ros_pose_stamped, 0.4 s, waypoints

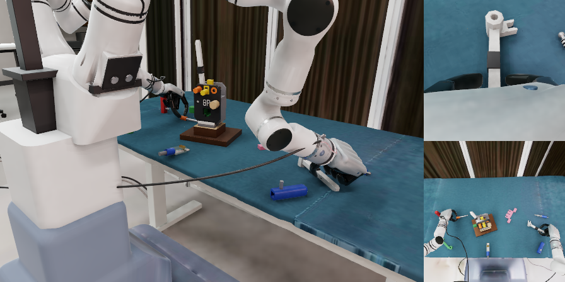R 414 -360 18, 39 66 -64, 86 -51 0, 27, tips -10 98 120, -26 119 148, -24 69 86, -40 74 73, -55 78 62. L 539 282 19, 10 -43 -90, 97 24 0, 29, tips -12 94 121, 3 122 150, 10 72 83, 28 75 80, 45 79 71. Camera -314 -648 377, 70 63 -35, 67 -74 0
right_pose: {position: {x: 0.4137, y: -0.3596, z: 0.0179}, orientation: {x: -0.788, y: -0.449, z: -0.366, w: 0.210}}
right_gripper: {position: 0.0271}
right_thumb: {thumb_x: -0.0095, thumb_y: 0.0977, thumb_z: 0.1201}
right_index: {index_x: -0.0257, index_y: 0.1193, index_z: 0.1480}
right_middle: {middle_x: -0.0239, middle_y: 0.0688, middle_z: 0.0860}
right_ring: {ring_x: -0.0395, ring_y: 0.0744, ring_z: 0.0734}
right_little: {little_x: -0.0553, little_y: 0.0775, little_z: 0.0620}
left_pose: {position: {x: 0.5388, y: 0.2818, z: 0.0185}, orientation: {x: 0.600, y: 0.768, z: -0.141, w: 0.177}}
left_gripper: {position: 0.0287}
left_thumb: {thumb_x: -0.0123, thumb_y: 0.0945, thumb_z: 0.1207}
left_index: {index_x: 0.0030, index_y: 0.1216, index_z: 0.1502}
left_middle: {middle_x: 0.0102, middle_y: 0.0724, middle_z: 0.0832}
left_ring: {ring_x: 0.0284, ring_y: 0.0752, ring_z: 0.0799}
left_little: {little_x: 0.0450, little_y: 0.0795, little_z: 0.0707}

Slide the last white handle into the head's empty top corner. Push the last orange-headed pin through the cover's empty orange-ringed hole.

right_pose: {position: {x: 0.4178, y: -0.3520, z: 0.0103}, orientation: {x: -0.787, y: -0.449, z: -0.366, w: 0.211}}
right_gripper: {position: 0.0324}
right_thumb: {thumb_x: -0.0095, thumb_y: 0.0979, thumb_z: 0.1198}
right_index: {index_x: -0.0257, index_y: 0.1189, index_z: 0.1479}
left_pose: {position: {x: 0.5399, y: 0.2752, z: 0.0090}, orientation: {x: 0.600, y: 0.767, z: -0.141, w: 0.178}}
left_gripper: {position: 0.0335}
left_thumb: {thumb_x: -0.0124, thumb_y: 0.0946, thumb_z: 0.1206}
left_index: {index_x: 0.0030, index_y: 0.1212, index_z: 0.1501}
